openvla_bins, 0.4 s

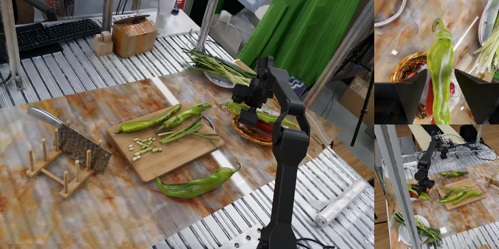R 221 -54 1183, -18 37 91, 34 -85 41, 56. Camera 804, 23 -68 -69

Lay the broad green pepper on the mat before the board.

128 130 132 129 127 127 149
